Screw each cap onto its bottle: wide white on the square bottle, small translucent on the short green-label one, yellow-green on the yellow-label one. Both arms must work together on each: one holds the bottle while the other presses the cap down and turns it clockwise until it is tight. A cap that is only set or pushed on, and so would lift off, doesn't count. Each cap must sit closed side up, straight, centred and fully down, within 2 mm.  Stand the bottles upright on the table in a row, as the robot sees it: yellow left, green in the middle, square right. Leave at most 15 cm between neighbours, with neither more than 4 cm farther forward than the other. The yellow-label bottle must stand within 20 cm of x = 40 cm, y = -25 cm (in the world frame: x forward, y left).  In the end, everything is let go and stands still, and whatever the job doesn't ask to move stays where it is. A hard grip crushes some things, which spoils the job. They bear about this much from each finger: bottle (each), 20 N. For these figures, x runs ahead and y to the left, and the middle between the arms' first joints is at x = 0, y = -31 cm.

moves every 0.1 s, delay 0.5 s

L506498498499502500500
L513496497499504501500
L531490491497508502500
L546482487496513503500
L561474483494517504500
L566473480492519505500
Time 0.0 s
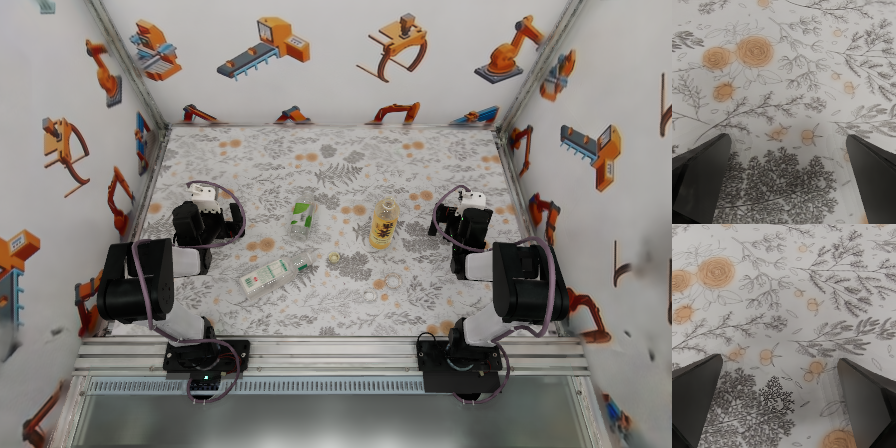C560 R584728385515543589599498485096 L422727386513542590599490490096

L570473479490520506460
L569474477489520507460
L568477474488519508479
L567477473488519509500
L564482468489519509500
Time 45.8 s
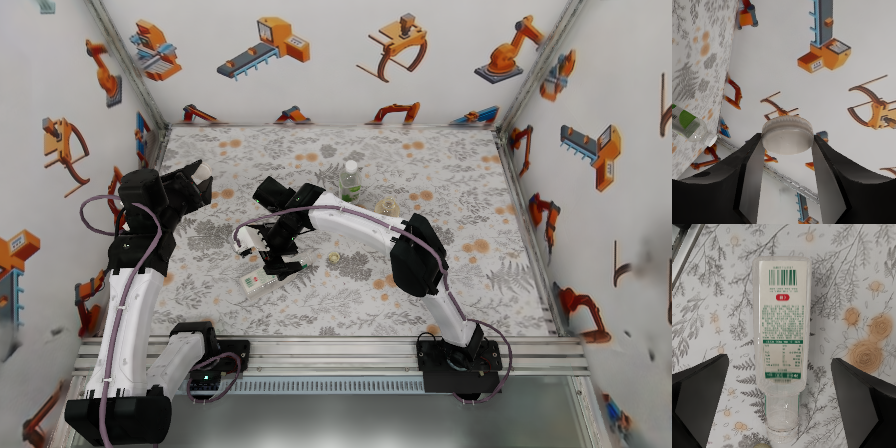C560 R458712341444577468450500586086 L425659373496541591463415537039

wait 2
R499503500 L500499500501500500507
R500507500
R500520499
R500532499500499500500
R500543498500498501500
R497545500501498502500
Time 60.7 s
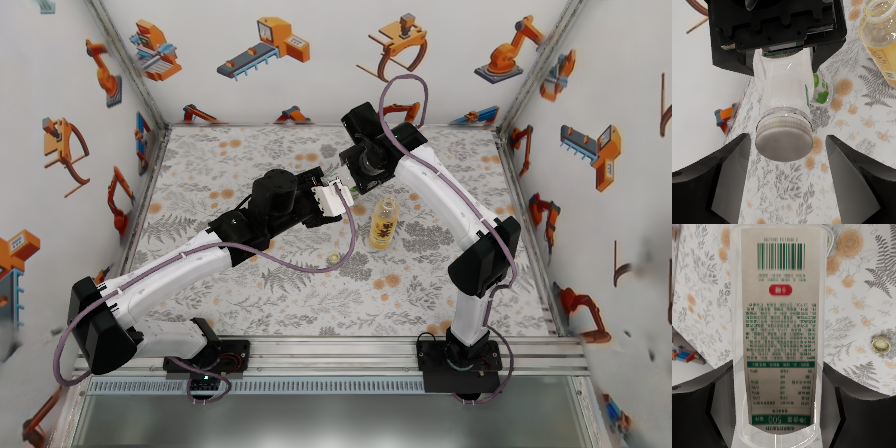C560 R511679388495585552549547427054 L494668367566533568540561431063

R515546511466510545500 L509607491453481507494
R515551511468512548500 L510604490452480506494
R511552513473512545500 L509588490458480503493
R507549517478511542500 L509578490463481500500
R499539514485508533500 L505569489471486499500
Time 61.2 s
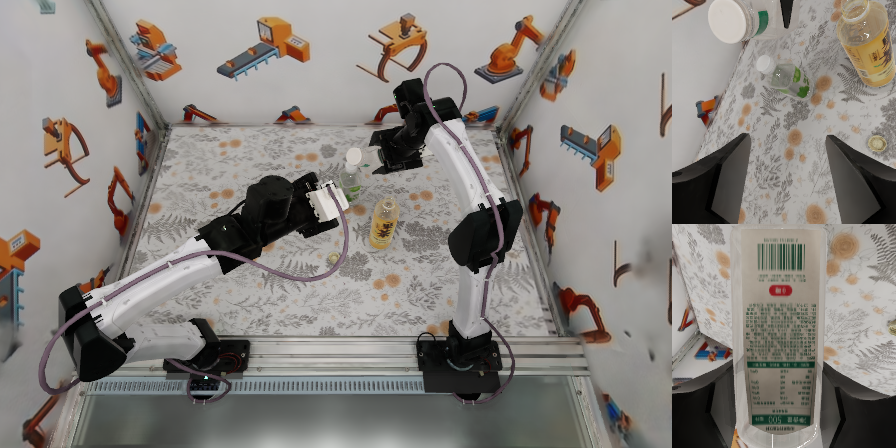C560 R524683400477592532527538412054 L492667360566536566544552427063

R494532509490505525500 L502562489477489499500
R491525503493503517500 L498544493486492498500
R491523501494502513500 L495535494491494498500
R493521499494502510500 L492527493493496500500
R494521498493502508500 L491521494494497501500
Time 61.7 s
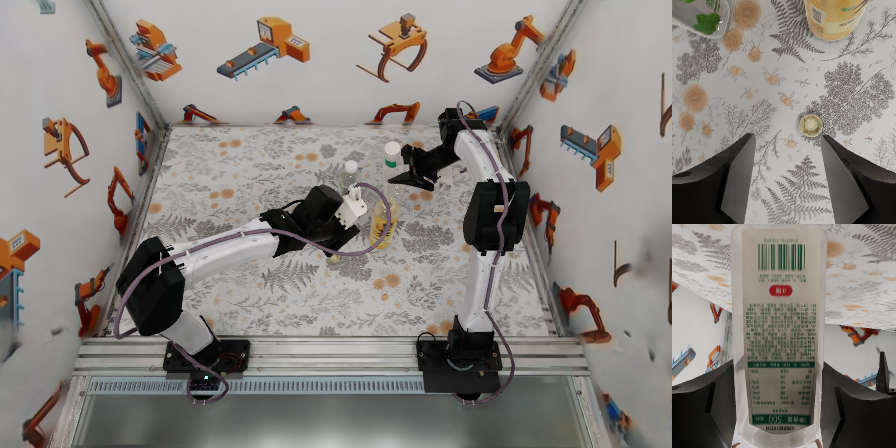C560 R538705406436577509496509400054 L500708359548574547557514419055

R495518496492502507500 L491518494494497501500
R495515496492501507500 L489518492493497502500
R495514495492501507500 L488519492493498503500
R495514495491501507500 L487519491493498503500
R495513495492501506527 L489517492494498503500
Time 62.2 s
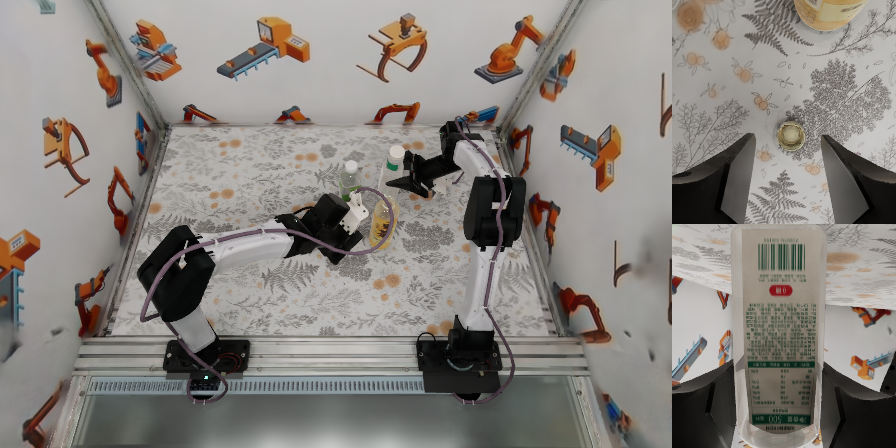C560 R537712409427568510493508401054 L503719359548577542562504422055

R496513495491501506527 L492511494495499502500
R497512495492501505516 L496505496497499501500
R498509495494501504500 L497503497
R499504496496501502500 L497502497
L497502497
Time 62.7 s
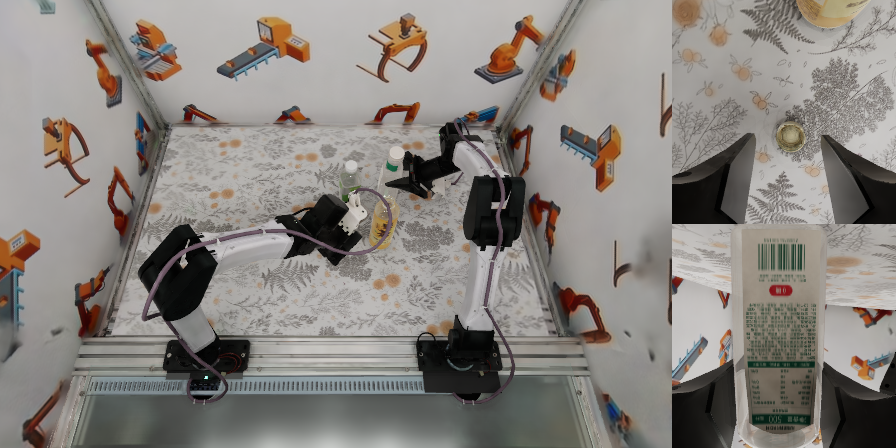C560 R537713409427567511493508401059 L502721358547578541563503423055

L497502498
L498501498
hold
hold
hold
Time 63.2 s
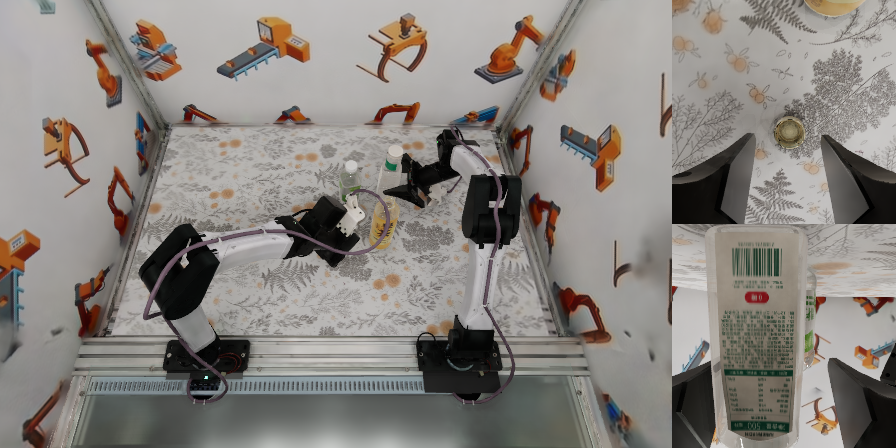C560 R536716407423564507492500400080 L501723358546579539564501423055

hold
hold
L501501501
L501503501
L501510501
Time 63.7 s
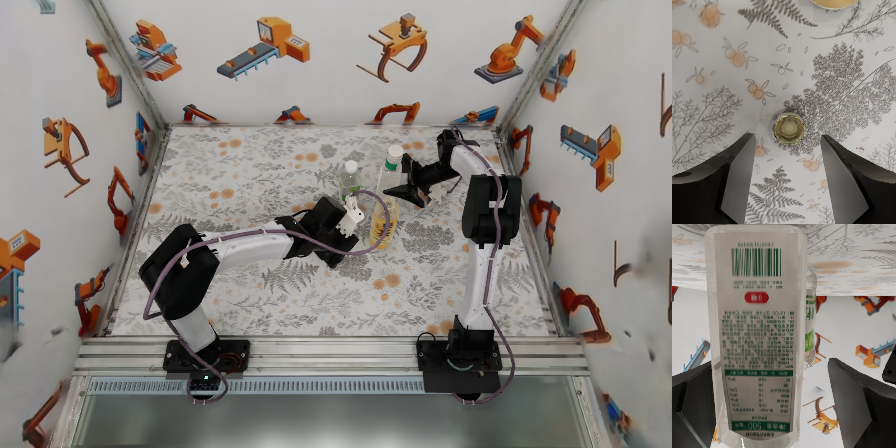C560 R536716407423564507491500400080 L500724357545580539564500423055

L501516501
L503521501
L505520504
L508513506503500497495
L509507507504500496495
L509501508504500496491
L508499507504500496493
L507499505503500497500
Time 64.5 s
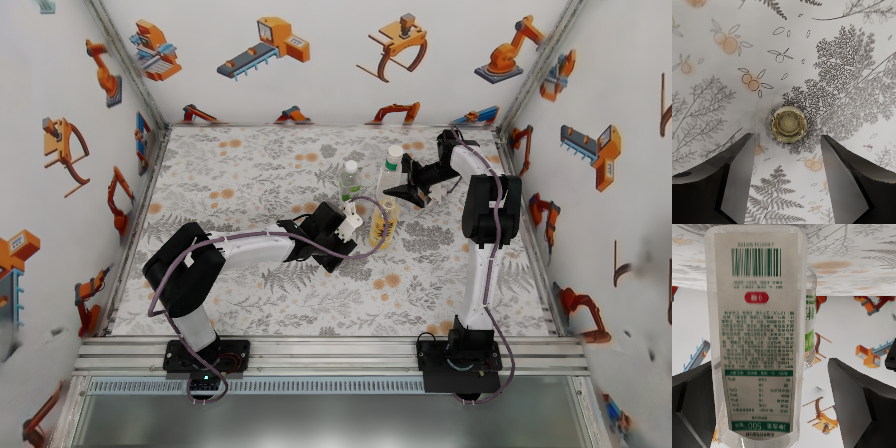C560 R536716407423564507491500400080 L498730355543583536564500423055

L506499505503500497500
L506499505503500497495
L506499504503500497495
L505499504502500498490
L504499503501500499490
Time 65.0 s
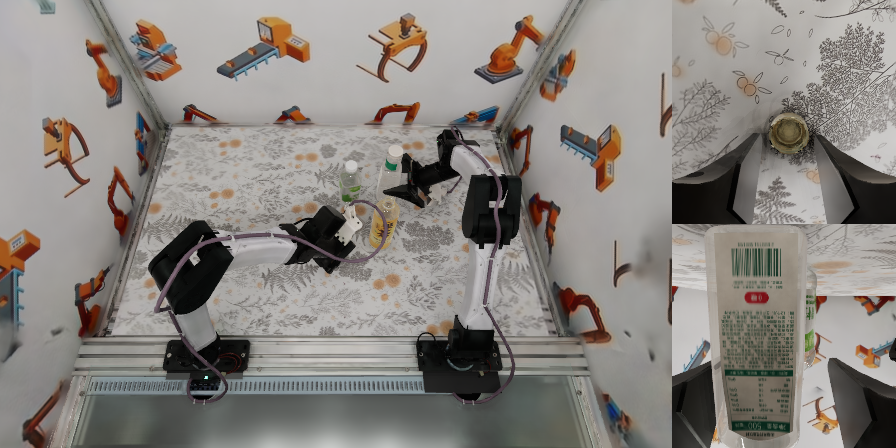C560 R536716407423564507491500400080 L499733356543582537564501423044

L502499502501500499490
L502499501501500500490
L501499501500500500491
L500500501500500500491
L499499501500500500495
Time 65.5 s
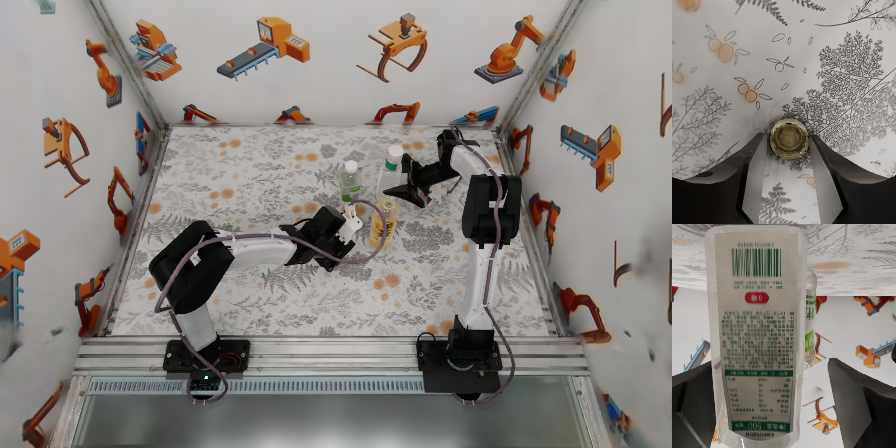C560 R536716407423564507491500400080 L500733357545581539564501424034

L500499500500500500495
R505498501 L500494500500500500495
R510497501 L500489500500500500505
R524494502 L501475500498500497500
R535494501 L503461500495499494500
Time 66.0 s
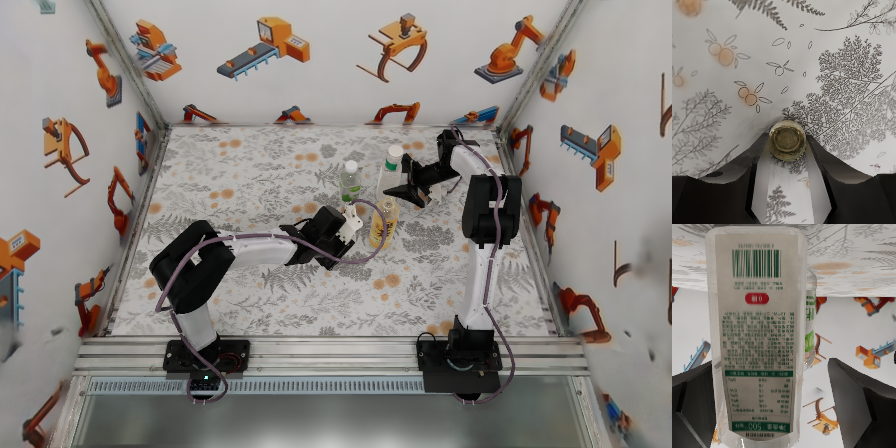C560 R536716407423564507491500400080 L500733357546580539564500424028

R537491494502497500500 L507445499488498485500
R534492484503495499500 L510432500483496476500
R519483466511490497500 L511429497477494468500
R506470455520486496500 L514432490471495464500
R499451441531482493500 L516435485467496461500
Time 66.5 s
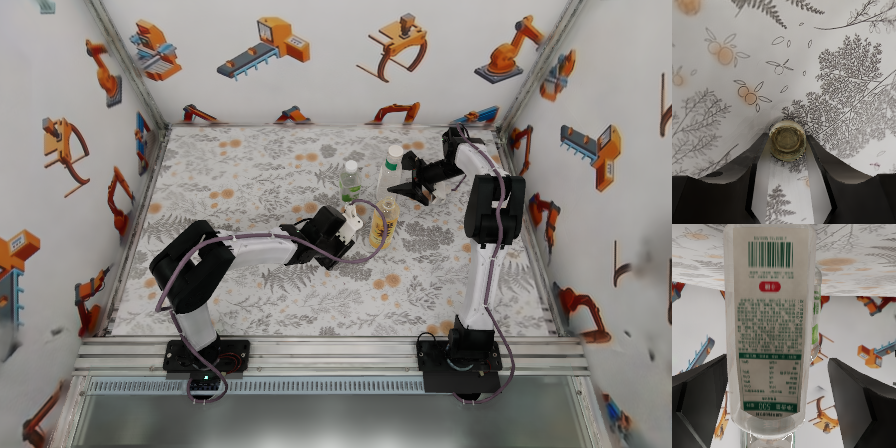C560 R541713409424564509490502401080 L500732357545581538564500423028

R497434439542480492500 L519433484466497459500
R499432439548479491495 L521428485467497456500
R500438440549478490495 L524420489469496453500
R500445441548478491490 L522418490470496452500
R499447440547477491490 L519420489470497453500
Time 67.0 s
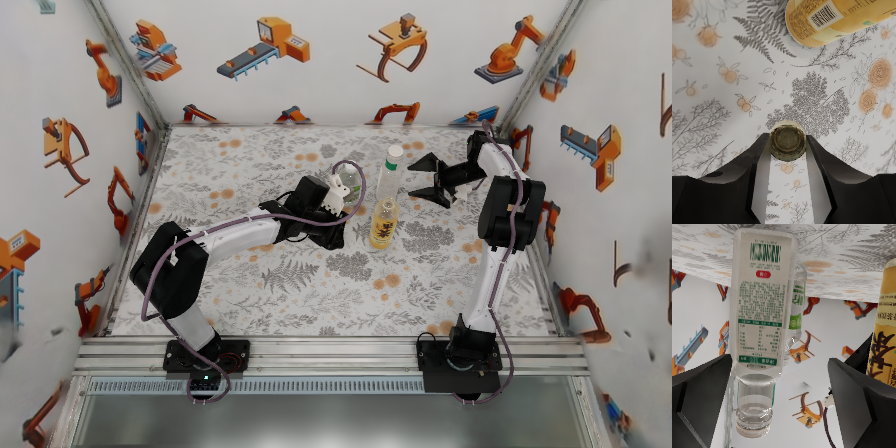C560 R552709401425565511496512401080 L502714360565571526566464434028

R498446437546477492490 L515424490473498456500
R495444434545476492490 L513425493476498459500
R492450436543476492490 L507435494483499467500
R490457439543476492493 L504447495489500475500
R485473453544478492500 L501464495494502484500
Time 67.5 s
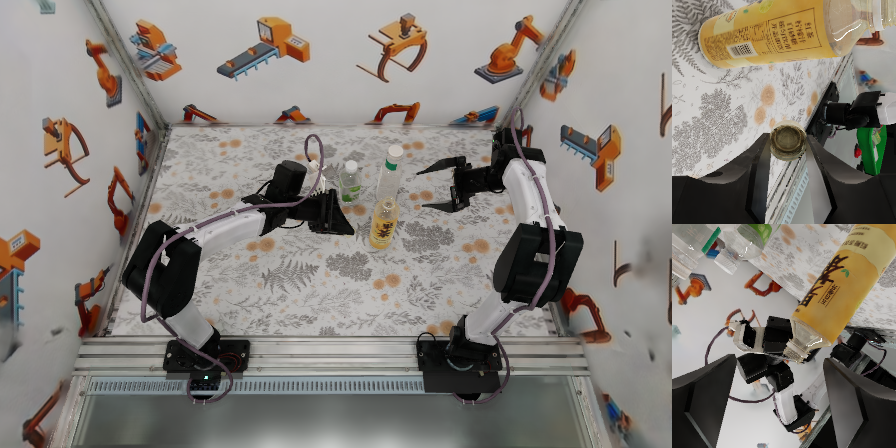C560 R552684379428564528519557420073 L508698359589544513546419464028

R482485465546479491500 L500478495497502490500
R477502480548481491500 L499489495498502495500
R476510496552483490500 L499495495499502497500
R475513506555484489500 L498497496
R476509513558485489500 L498498496
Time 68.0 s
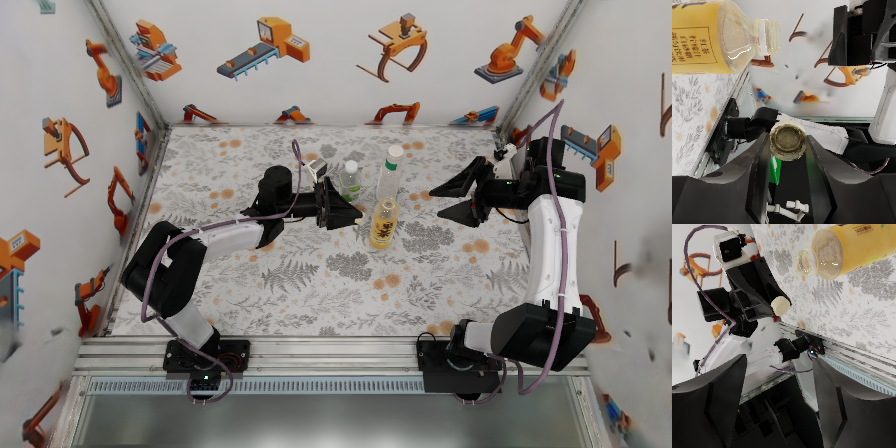C560 R552662357428554544545584470055 L512680359599508513508400495028

R477504516560487488500 L499499497
R478503517562489488500 L500499497
R479501518563491489500
R479499517563492489500
R476494520558493491500
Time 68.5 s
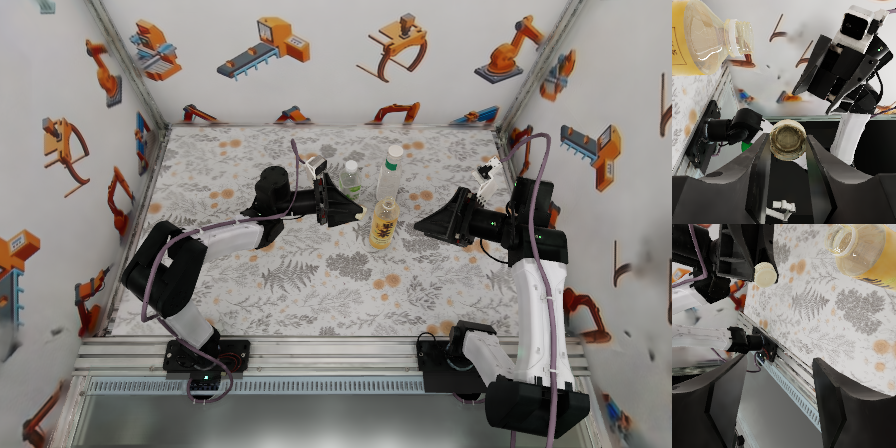C560 R542667344422536551555578529055 L512675358599500512500400499028

R473489522554495492500
R473482525544498496500
R473481527534501498500
R480480525524504500500
R486481520519505502500
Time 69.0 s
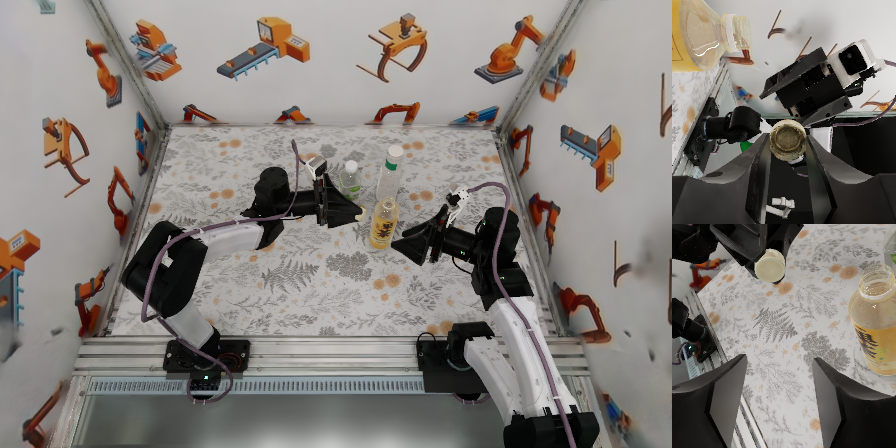C560 R533677344416518551553545572055 L512674358599499511500400499028

R494480515515505503500
R498478511514504503500
R500481508512503503500
R499483506511503503500
R499483505510502503500
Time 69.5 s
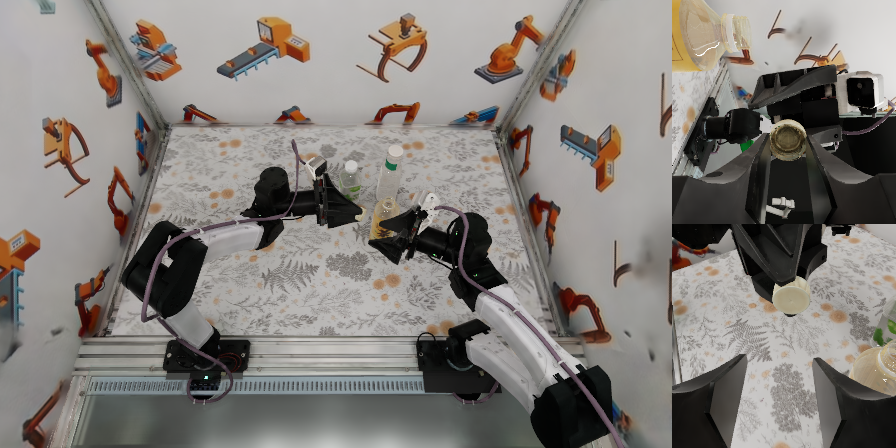C560 R520680349412507546547510588055 L512674358599499511500400499028

R499484505510502502500
R499487504509501502500
R499490502507501502500
R499493501504501501500
R500497500
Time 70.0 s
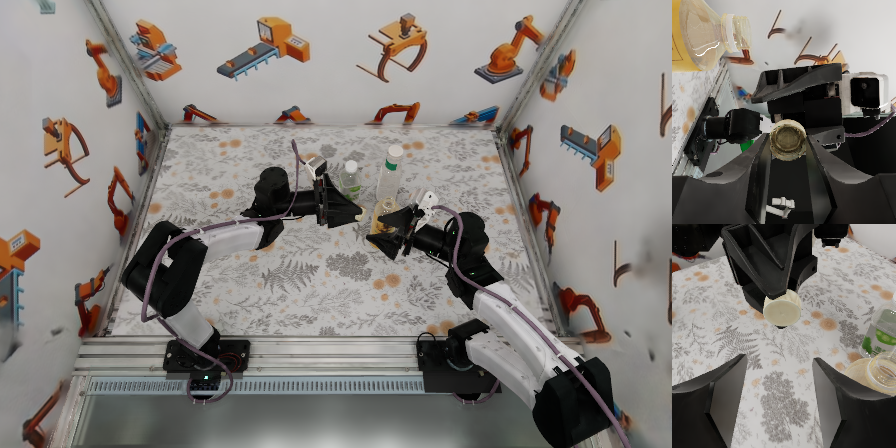C560 R519678351413505549549506587055 L512674358599499511500400499028

hold
hold
hold
R499500500
R497500501
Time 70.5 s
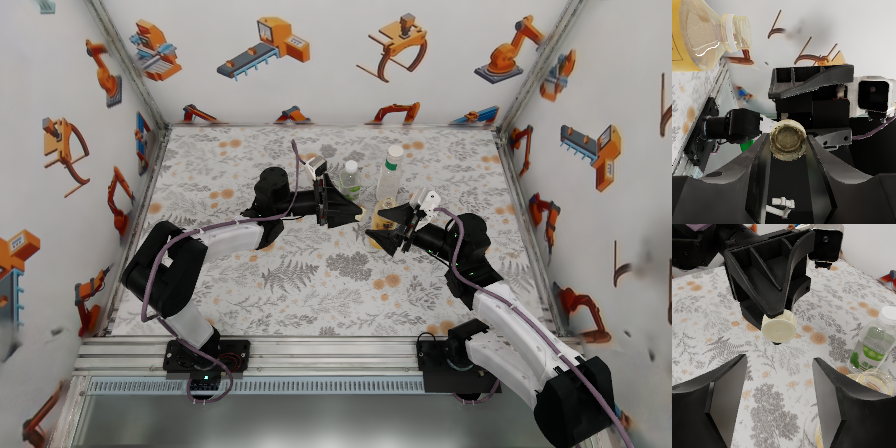C560 R519675353414499550550500586055 L512674358599499511500400499029

R492499503
R487498506
R484495509
R484490512
R488486511503501502495
R492484509504501502495
R495485507504501502492
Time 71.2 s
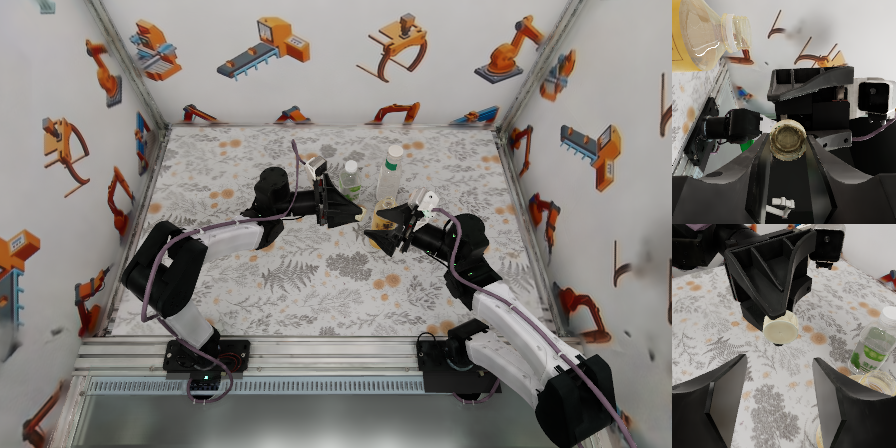C560 R518675352414499550550500586055 L512674358599500511500400499029

R497486505503500502494
R498488504503500502500
R498489503
R498490503502500501495
R498491503502500501495
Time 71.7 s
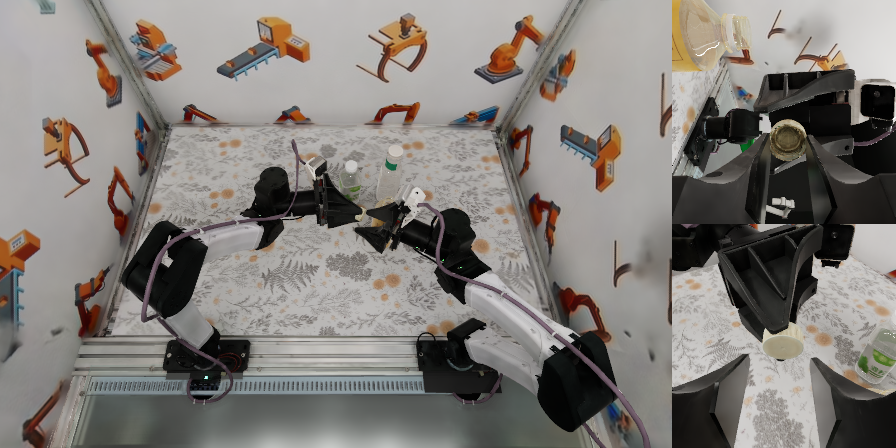C560 R513677355413502550550502587049 L512674358599500511500400499029

R499494502501500501490
R499499501500500500490
R500501500500500500490
R500501500500500500490
R500500500500500500490
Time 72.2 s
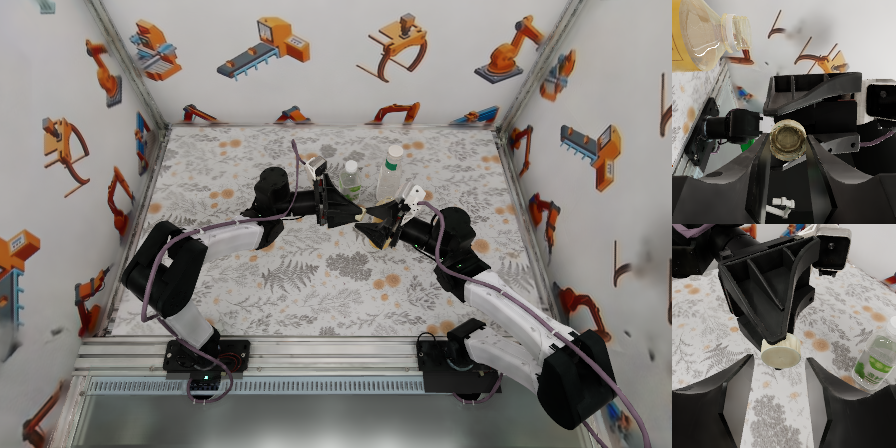C560 R513674356414500550550500586042 L512674358599500511500400498029

R500500500500500500491
R500500500500500500495
R500500500500500500495
R500500500500500500495
R500500500500500500505
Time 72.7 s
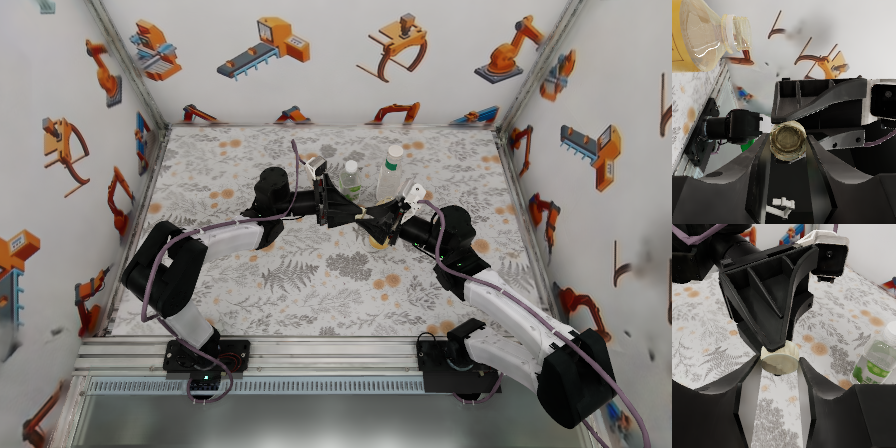C560 R512673356414499550550500586029 L512674358599500511500400498029

L499500500500500500525
L499500500500500500526
L500500500500500500516
hold
hold
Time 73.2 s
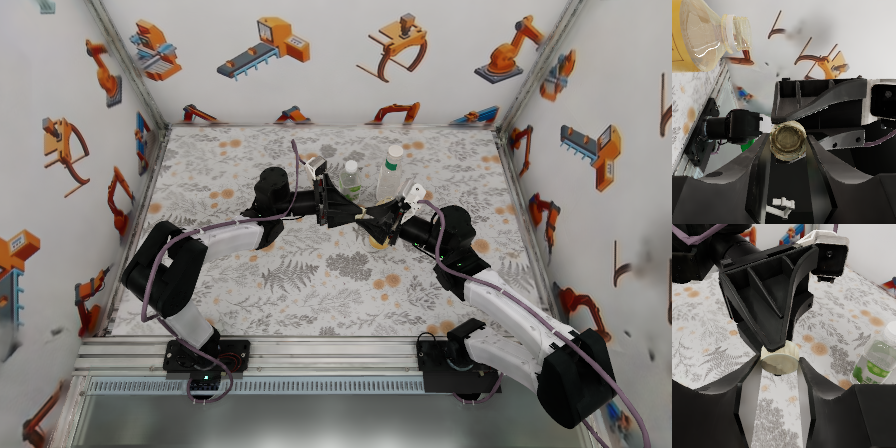C560 R512673356414499550550500586029 L512674358599500511500400498029

hold
R504500498 L495500502
R507500497500500499500 L491500505
R514499497504499493500 L485503508504500500500
R520499496507499487500 L480505512508501501500
R524497498513497477500 L481514512519501502500
R524498498516495468500 L484520510528502503500
R524503501518494461500 L493531507538502504500
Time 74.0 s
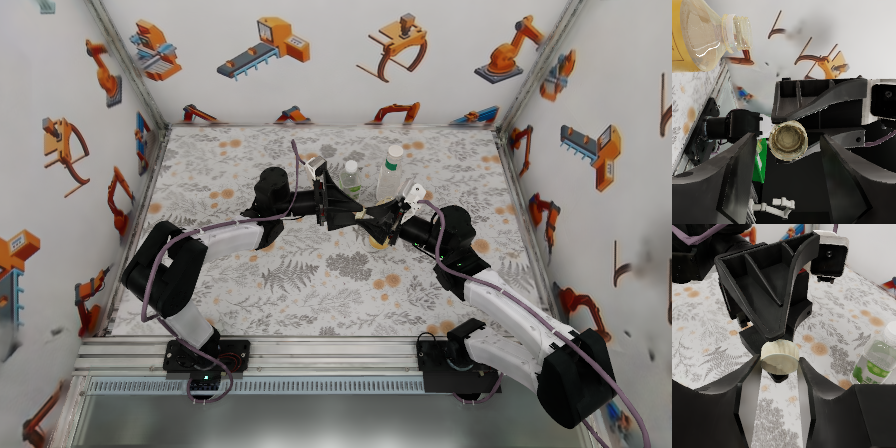C560 R512673356414499550550500586029 L512674358599500511500400498053

R524510501518494456500 L499539507545502505500
R525517502517494453500 L503545508549502506540
R526522505516495451500 L504545509552501506540
R529523507517497450500 L505543509554501505520
R530520507518497449500 L505543509556501505500
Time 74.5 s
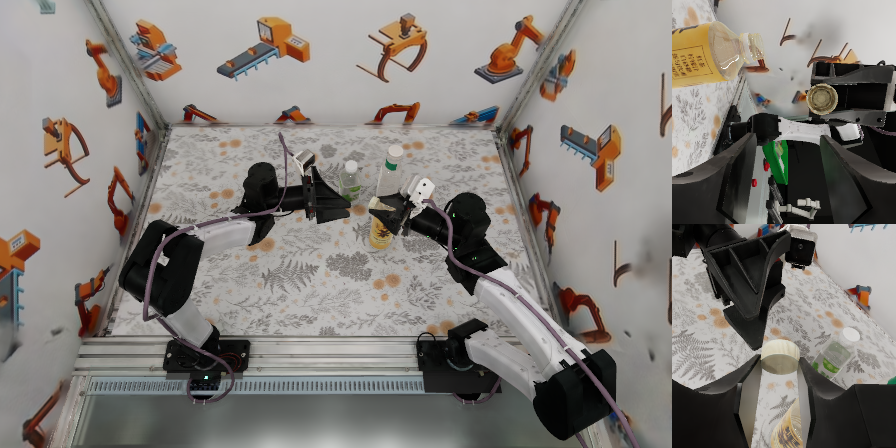C560 R520666359416506553550474582029 L505677362599499513502402481053

R531517506519497449500 L505542510556500505500
R531513507519497450500 L506541509557500505500
R532510508520497450500 L511539510553500504500
R533507510520498450500 L515537511550500504500
R530506509519498454500 L520531511540499502500
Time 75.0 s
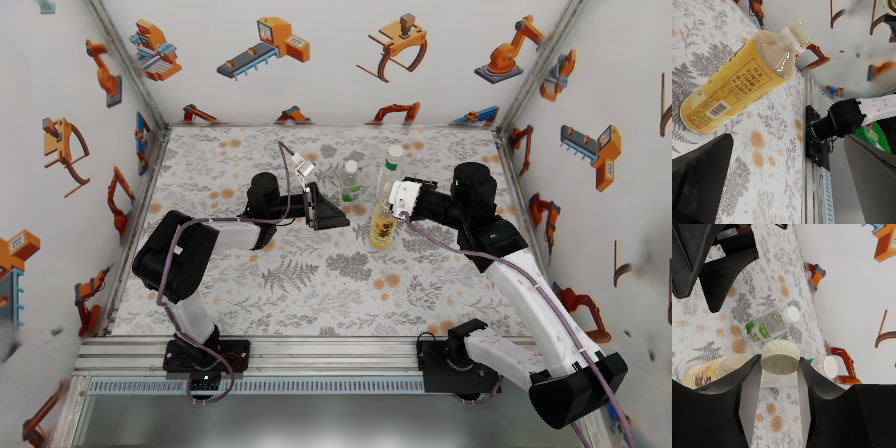C560 R527662364424532557522430568029 L505692365599500512509427432092

R528504508517498459500 L522526510531498501500
R522504505512499468500 L521517511521498500500
R517506503507499476500 L519509512514497499500
R511508499502499484500 L514500514510497498500
R507510497499499490500 L509498513507497498500
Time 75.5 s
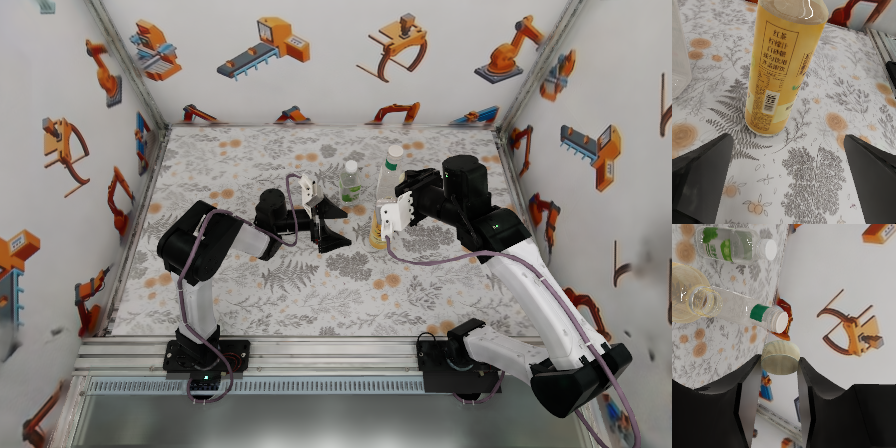C560 R535661369444549567479414546029 L507707365600500509509474404092

R505511496498500493500 L506500510505498498500
R504512495497500495500 L506502509503498498500
R503512495496500496500 L506502508503498498500
R503512495496500497500 L506503508502498499500
R502512495496500497500 L505502506
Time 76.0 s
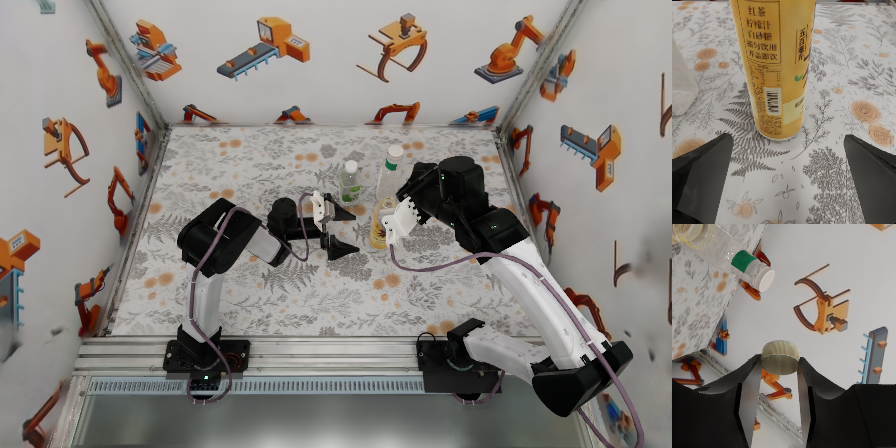C560 R542659373462552576448420529029 L513714366600500508508498400092

R501510496497500498500 L503499504
R501508497497500499500 L502499502
R501506498
R501503499
R500502499
